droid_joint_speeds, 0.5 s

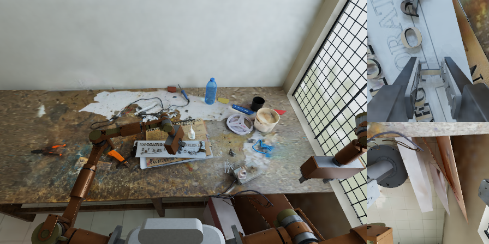R joints 65 5 -9 -115 136 124 64, 196 -532 333, -1 2 -100, -1 -100 -2, 84. L joints -4 83 -11 -69 -104 77 35, 501 -1 47, -12 -25 -96, -94 33 3, 16. Camera -85 -40 1053, 63 1 -78, 0 -100 -2

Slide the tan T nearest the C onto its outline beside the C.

[0.00, 0.00, 0.00, 0.00, 0.00, 0.00, 0.00, 0.00, 0.00, -0.02, 0.01, 0.01, 0.01, -0.01, -0.13, 0.83]
